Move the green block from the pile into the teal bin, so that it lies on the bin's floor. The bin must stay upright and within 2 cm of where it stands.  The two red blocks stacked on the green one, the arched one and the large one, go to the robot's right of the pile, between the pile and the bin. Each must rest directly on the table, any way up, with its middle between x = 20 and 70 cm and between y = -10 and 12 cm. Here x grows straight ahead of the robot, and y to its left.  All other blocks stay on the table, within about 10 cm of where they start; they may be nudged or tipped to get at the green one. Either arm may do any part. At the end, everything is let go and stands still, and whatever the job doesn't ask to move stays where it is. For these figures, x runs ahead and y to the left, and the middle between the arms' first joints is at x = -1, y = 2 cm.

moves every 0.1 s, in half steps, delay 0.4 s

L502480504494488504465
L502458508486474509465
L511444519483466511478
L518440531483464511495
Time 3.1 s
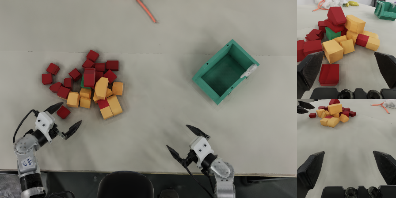C574 R521793305431530566570504572083e552774228 L441794325567526569573491432083e425774250

L522456537481462511500
L524464541481462511500
L526478543479462511500
L530492541477464511500
L528502539475466513500
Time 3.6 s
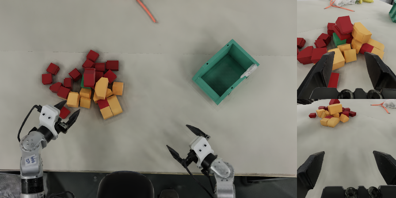C574 R521793305431530566570504572083e552774228 L443786329550538578586491449049e425773250

L524508533477470513500
L515512525481476513500
L509514520485478511500
L509510520488484509500
L511506517490486508500
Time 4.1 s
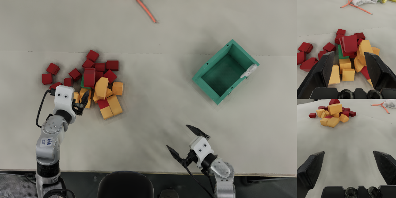C574 R521793305431530566570504572083e552774228 L450779340525550583597493475049e433773265

L507502516492488508500
L511502514492490506500
L509500514494490506500
L511500512496494504500
L508498510496496504500e503490512
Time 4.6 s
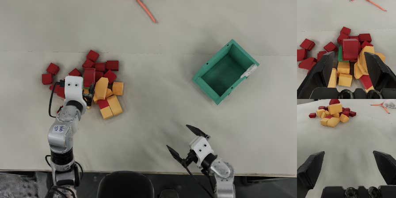C574 R521793305431530566570504572083e552774228 L452781345510559580599496490049e442772273

L506496510498496504500e500490510
L514494507
L516492505
L514492503
L514492503
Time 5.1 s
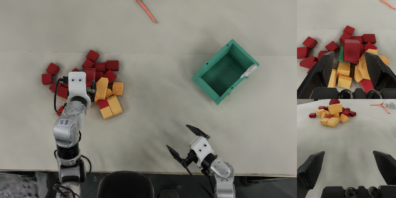C574 R521793305431530566570504572083e552774228 L451782347502563578600500498049e446770276

L514492503
L514492503
L514492503
L510494504
L506496502
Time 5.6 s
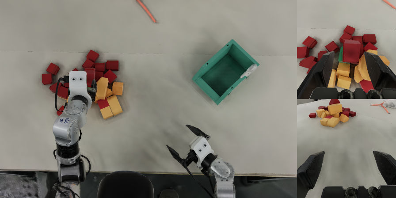C574 R521793305431530566570504572083e552774228 L452782347501563578600500499049e446770277

L504498502
hold
hold
L501510512
L501520520
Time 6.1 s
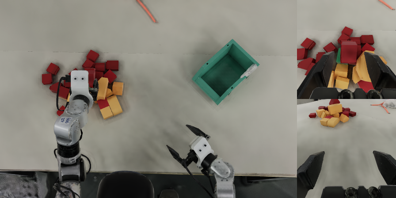C574 R521793305431530566570504572083e552774228 L453781348502563578600500497049e446769277

L499524520
L495522518
L491518514
L491518512
L491516512
L491516512
L490512510
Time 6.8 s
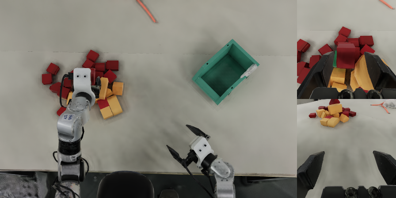C574 R521793305431530566570504572083e552774228 L455784351504562578600499496049e446769277

L490506508
L490504508
L490500506
L492498504
L492494502
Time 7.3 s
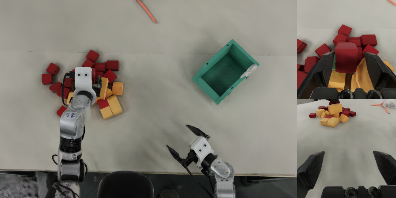C574 R521793305431530566570504572083e552774228 L455789353504563578600499496049e445769277

L492496502
L492496502
L492496502
L492496502
L492496502
L494496502
L496496502
L496498502
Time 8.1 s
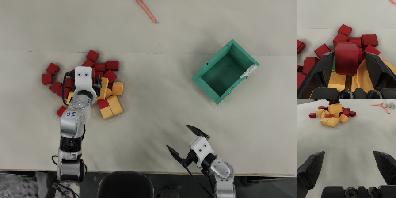C574 R521793305431530566570504572083e552774228 L455790353503563578600499496049e445769277

L498498500
hold
hold
hold
L500500500500500500460
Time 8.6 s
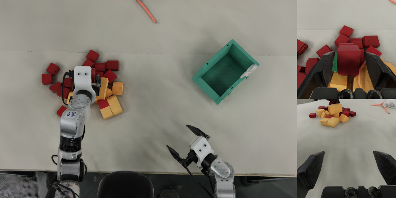C574 R521793305431530566570504572083e552774228 L454789354502562578600500497049e445769277

L500500500500500500460
L500500500500500500465
L500502500498500500469
L500500500498500500469
L498502500498500500469
L498482498
L498460498
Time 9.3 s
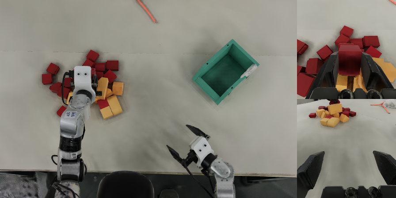C574 R521793305431530566570504572083e552774228 L454789354502562578600500497031e445769278

L500444498
L500442498
L502466496
L500488496
L502502496
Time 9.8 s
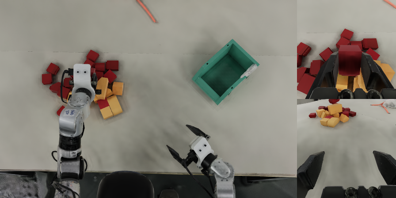C574 R521793305431530566570504572083e552774228 L454784354502562578600501497031e446767279

L504502498
hold
L504502500
L504502500
hold
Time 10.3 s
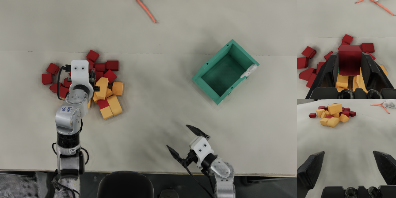C574 R521793305431530566570504572083e552774228 L453778354501563578600501497031e446764282

hold
hold
hold
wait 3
L530498497498508500490
L560500493494518502490
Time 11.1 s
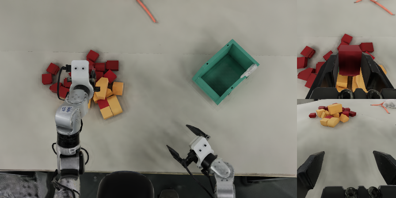C574 R521793305431530566570504572083e552774228 L454779354502563578600500497031e446764282

L576502490490522504490
L584510488488526505490
L585514486488526505490
L579518486488526505490
L579524486488526505490
L580532488488526505490
L578532488490524502490
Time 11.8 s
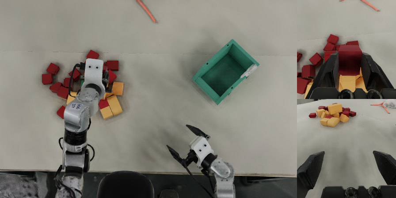C574 R521793305431530566570504572083e552774228 L466778353511566574599501485031e450762284

L570544491490524502490
L564554491490526504490
L556556493492524504490
L540554496494518504490
L524548499498510504490
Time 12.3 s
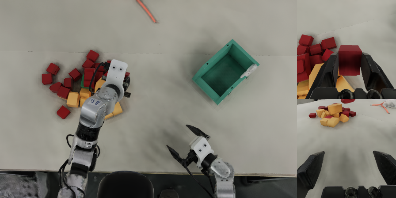C574 R521793305431530566570504572083e552774228 L482783351522572566594501467031e455760285

L514542499500506504490
L512532499
L508530498500504502490
L508526498
L506522498500504502490
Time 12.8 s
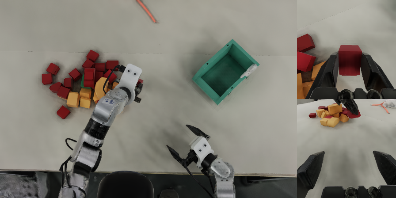C574 R521793305431530566570504572083e552774228 L491795349530576558589499455031e458759286

L506520498
L504516498
L504516498
L504518498
L504514498
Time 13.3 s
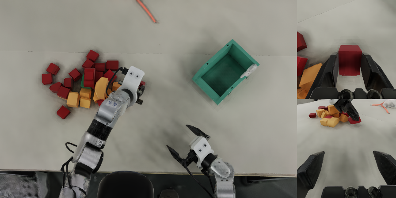C574 R521793305431530566570504572083e552774228 L493800349531576557588499453031e459760285

L502510496
L502506496
L504504498
L504502498
hold
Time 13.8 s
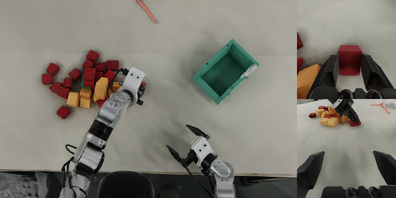C574 R521793305431530566570504572083e552774228 L493802349531576557588499453031e459760285

L504502498
hold
L502502498
L504502498
L504502498
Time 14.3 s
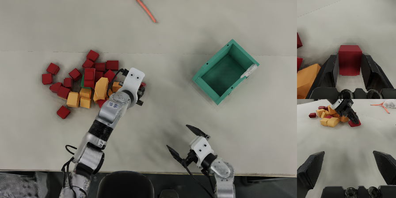C574 R521793305431530566570504572083e552774228 L493802349531576557588499453031e459760285

hold
L502502498
L502502498500502504514
L502502498498502502512
L502502498498502502510
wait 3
L496456494
L487414489
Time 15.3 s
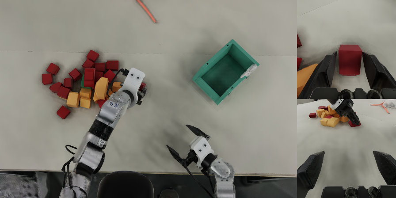C574 R521793305431530566570504572083e552774228 L493803349531576557588499453042e459760285

L463390490500488500500
L445394491496476498500
L428426497494470498500
L420454502494470498500
L418474504494474498500
L420484508496476498500
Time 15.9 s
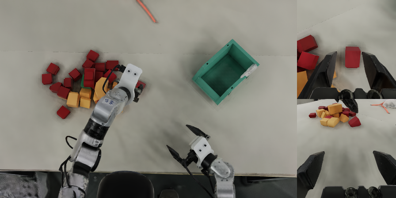C574 R521793305431530566570504572083e552774228 L489790348527577558590502456042e457758286

L418494510496474498500
L422502512496476498500
L448506507496484500500
L454510506498486500500
L458510508498486500500
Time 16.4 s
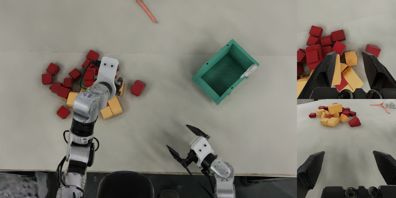C574 R521793305431530566570504572083e552774228 L472781350515579560597501475042e453756287

L452512508498484500500e472494497
L456512506498486500500e472494499
L478508505500492498500
L484510503
L482510503498494498500
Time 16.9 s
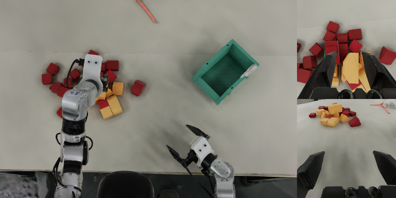C574 R521793305431530566570504572083e552774228 L462781351509580560599500486042e450755288

L480508503498494498500
L488508501
L484504503500496500500
L482504503500494500500
L484504503
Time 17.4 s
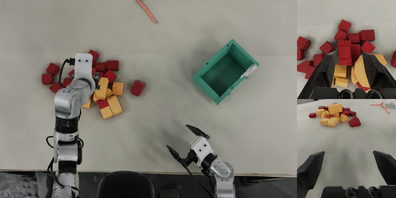C574 R521793305431530566570504572083e552774228 L455783353502580560600502494042e446754287

L490504500
L492500500
L494498502
L494498502
L494498502
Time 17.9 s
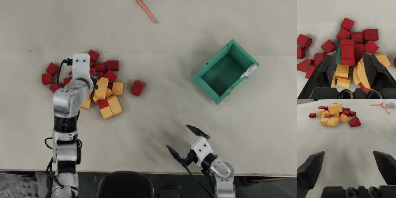C574 R521793305431530566570504572083e552774228 L453785353502581559600501496042e445754287

L494498502
L494498502
L494498500
L494496502
L494496502
L494498500
L494498500
L494514506
L497528512
L495536512
L492534510
L496528508
L496526508
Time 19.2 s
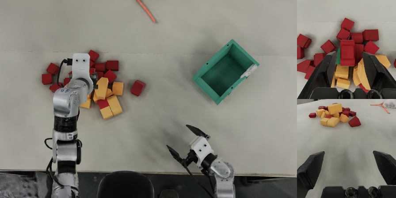C574 R521793305431530566570504572083e552774228 L453786353502581559600500496042e445754287

L498520508
L496518508
L498514508
L498508506
L498506504
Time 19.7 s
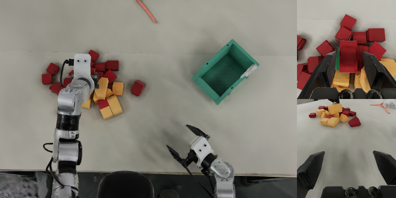C574 R521793305431530566570504572083e552774228 L453791355502581559600500497042e446754287

L498504506
L498502504
hold
hold
hold
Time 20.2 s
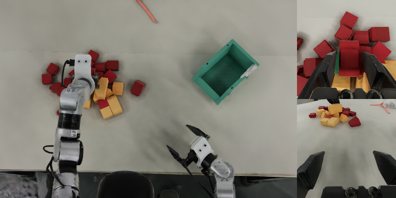C574 R521793305431530566570504572083e552774228 L453795356501581559600500497042e446754288

L498500502502498500460
L498500502500498500460
L498502500500498500470
L498502498498500500470
L500500500500500500470
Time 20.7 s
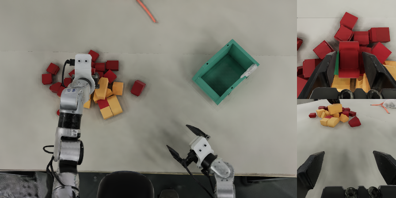C574 R521793305431530566570504572083e552774228 L453795357501581559600500497036e447753288

L498474500
L498444500
L500422498
L500418498
L500448496
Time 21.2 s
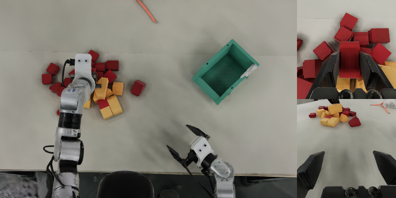C574 R521793305431530566570504572083e552774228 L453795357501581559600501497031e447753288

L500478496
L502496498
hold
hold
hold
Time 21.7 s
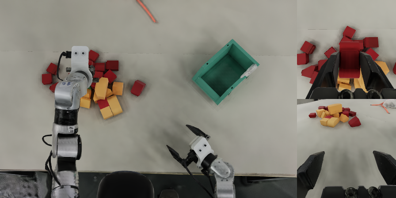C574 R521793305431530566570504572083e552774228 L452781357500581559600502497031e447747290

hold
hold
hold
L525500483500510500490
L548500466500520500490
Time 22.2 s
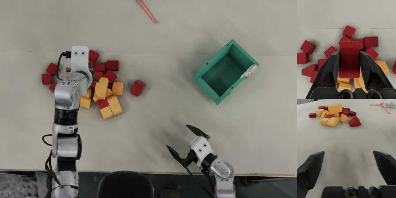C574 R521793305431530566570504572083e552774228 L452781357500581559600502497031e447747290

L570496455502528500490
L554494465502522498490
L554498463500522498490
L558504459500522500490
L574510448498528500490
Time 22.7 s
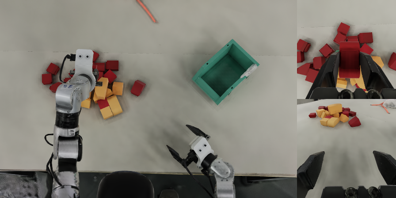C574 R521793305431530566570504572083e552774228 L457781354505581559600501491031e447750289

L556506461500522500490
L560512459498526498490
L560520457498526500490
L576526448498530498490
L558520459498524498490
